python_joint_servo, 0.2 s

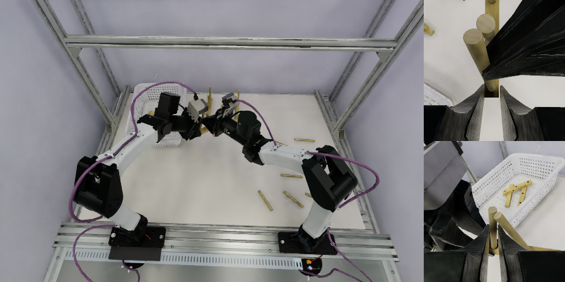R joints 41 101 61 40 -12 19, 374 76 249, 61 79 0, 75 -57 -34, 8. L joints -21 87 69 -23 28 22, 361 100 193, 45 -66 -60, -82 -57 1, 18. Camera -181 15 928, 56 3 -83, 4 -100 -1
right.servo_j([0.709, 1.759, 1.059, 0.702, -0.203, 0.337])
right.gripper.move(0.008)
left.servo_j([-0.360, 1.518, 1.203, -0.406, 0.492, 0.381])
left.gripper.move(0.018)

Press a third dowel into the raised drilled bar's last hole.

right.servo_j([0.711, 1.758, 1.055, 0.702, -0.192, 0.267])
right.gripper.move(0.000)
left.servo_j([-0.361, 1.518, 1.206, -0.404, 0.491, 0.382])
left.gripper.move(0.000)
